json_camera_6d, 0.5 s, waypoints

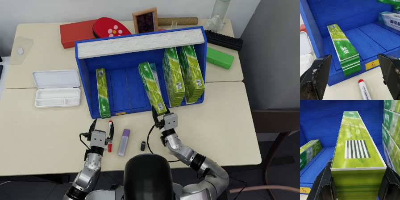R 33 27 971, -35 -87 34, 93 -26 27, 36. L -180 90 955, 13 -85 51, 97 21 10, 59. Camera 1035, 1 -40 -91
{"right": {"position": [0.033, 0.027, 0.971], "rotation": [0.148, -0.408, -0.901, 0.925, -0.264, 0.272], "gripper": 0.036}, "left": {"position": [-0.180, 0.090, 0.955], "rotation": [0.194, -0.487, -0.852, 0.973, 0.207, 0.103], "gripper": 0.059}}

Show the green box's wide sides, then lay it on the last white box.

{"right": {"position": [0.037, 0.001, 1.003], "rotation": [0.019, -0.466, -0.885, 0.982, -0.156, 0.103], "gripper": 0.023}, "left": {"position": [-0.178, 0.097, 0.988], "rotation": [0.080, -0.511, -0.856, 0.996, 0.003, 0.091], "gripper": 0.060}}
